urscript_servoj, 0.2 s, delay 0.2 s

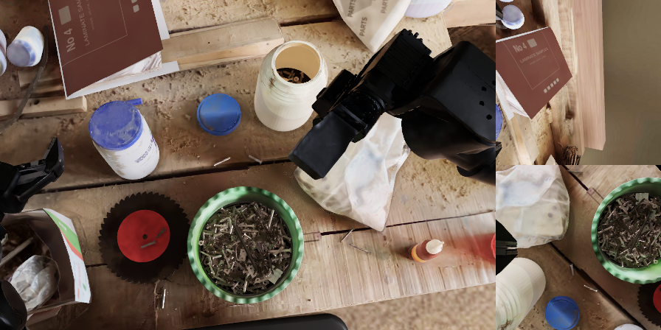R joints -62 -47 62 -117 16 18 92, 437 -124 234, 9 16 -98, 70 69 18, 2. L joints 0 10 25 -145 -1 71 -46, 462 317 282, 92 -30 -27, -30 -95 3, 107. Camera 191 23 898, 29 -3 -96, -10 -99 0
servoj([-1.0902, -0.8251, 1.0866, -2.0501, 0.2775, 0.3185, 1.6144]) # right
rq_move(249) # right
servoj([0.0012, 0.1740, 0.4379, -2.5353, -0.0259, 1.2395, -0.7967]) # left
rq_move(0) # left

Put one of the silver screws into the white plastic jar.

servoj([-1.3161, -0.5405, 1.2430, -1.4577, 0.2849, 0.0463, 1.5674]) # right
rq_move(255) # right
